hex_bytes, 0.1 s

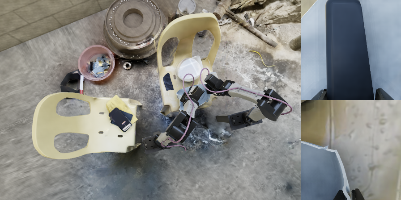R 391 1290 185, -8 98 17, 98 5 18, 5. L 255 1321 116, 11 97 21, 89 0 -45, 37. Camera 1388, 0 100 8, 100 0 0

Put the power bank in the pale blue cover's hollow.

800800800800800800FFF8068008277FE809800C71
